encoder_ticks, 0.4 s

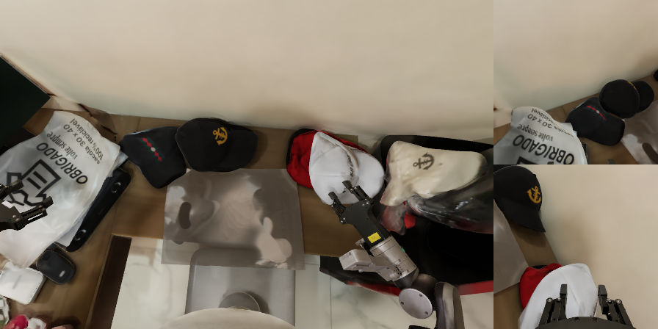R joints -44 25 21 -127 -16 -22 26, 349 -215 166, 81 56 -16, 46 -46 76, 41. L joints 78 36 -84 -125 -57 30 -50, 262 444 263, 77 -30 -56, -37 -93 -1, 69. Camera 190 2 818, 30 2 -95, 9 -100 1
1552,2334,2292,604,1865,1799,2349,41,2931,2452,1096,625,1398,2386,1481,69

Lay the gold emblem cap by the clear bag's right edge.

1742,2269,2018,656,1455,1845,2232,40,2931,2452,1096,625,1398,2386,1481,69
